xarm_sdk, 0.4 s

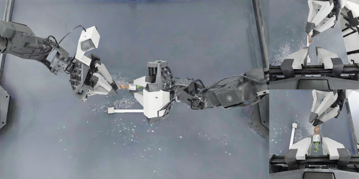R 49 -9 104, 30 79 -53, 85 4 52, 20. L 43 63 99, -34 -79 -52, -84 0 55, 18. Camera -169 -9 788, 29 1 -96, 0 -100 -1
right.set_servo_cartesian([48.8, -9.1, 103.7, 135.5, -41.5, 125.6])
right.set_gripper_position(279)
left.set_servo_cartesian([43.3, 62.9, 99.0, 133.3, -41.3, -55.2])
left.set_gripper_position(242)

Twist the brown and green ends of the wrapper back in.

right.set_servo_cartesian([45.9, -8.3, 102.6, 135.4, -41.6, 125.8])
right.set_gripper_position(195)
left.set_servo_cartesian([52.9, 53.7, 102.8, 133.1, -42.2, -54.1])
left.set_gripper_position(239)
